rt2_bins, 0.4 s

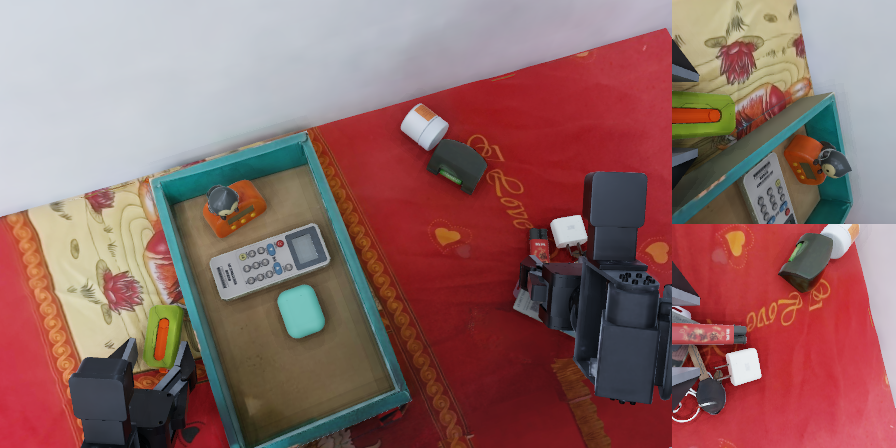R 299 -256 66, 50 -18 -85, -33 -94 0, 48. L 352 182 22, 76 -30 -57, -36 -93 0, 51. Camera 145 44 840, 34 -11 -94, -30 -95 0

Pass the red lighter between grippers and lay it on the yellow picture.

0 131 129 102 123 117 126 143 123 130 143 128 128 128 131
